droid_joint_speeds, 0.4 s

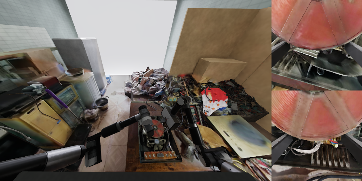R joints 129 -81 -101 -97 34 130 -72, 480 -239 63, -3 19 -98, 99 15 0, 73. L joints -119 -112 159 -88 -20 107 -10, 443 -94 61, 6 -18 -98, -94 -35 0, 81. Torso joints 550. Base. Camera 137 1 691, 81 0 -59, 0 -100 1

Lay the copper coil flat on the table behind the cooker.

[0.12, -0.04, 0.05, -0.04, 0.02, 0.18, 0.07, 0.11, -0.08, -0.07, -0.05, -0.04, -0.06, 0.14, -0.02, 0.03, 0.000, 0.000, 0.000, 0.000]
